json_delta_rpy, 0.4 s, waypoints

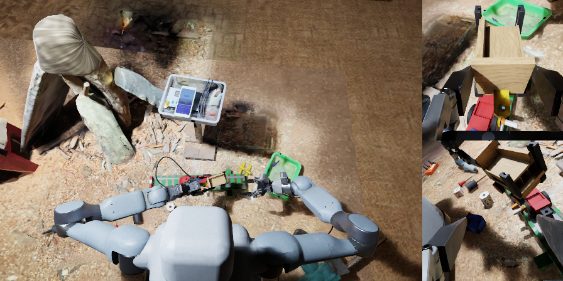R 309 -192 291, 3 91 -41, 90 -21 -39, 74. L 331 -6 288, 37 -78 -51, -93 -34 -15, 57. Camera 25 -30 1568, 40 1 -92, 3 -100 0

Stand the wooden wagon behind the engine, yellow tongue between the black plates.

{"right": {"position": {"x": 13.2, "y": 4.3, "z": 6.2}, "rotation": {"roll": -10.3, "pitch": -9.3, "yaw": 11.7}, "grip": 0.74}, "left": {"position": {"x": 0.6, "y": 0.6, "z": 0.5}, "rotation": {"roll": -0.3, "pitch": 0.3, "yaw": -0.1}, "grip": 0.16}}
